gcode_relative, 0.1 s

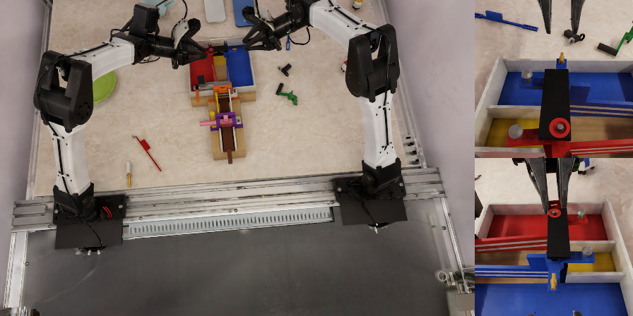R 438 -85 107, -9 87 -48, 99 4 -13, 24. L 432 53 83, 4 -90 -43, -99 -11 13, 17. Camera -143 -11 912, 28 -2 -96, -8 -100 0

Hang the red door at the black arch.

T1 G91 G1 X0.0 Y0.0 Z0.0 A0.0 B0.0 C0.0 S24.3
T2 G91 G1 X1.0 Y-0.1 Z0.0 A-0.1 B0.0 C-0.8 S1.9
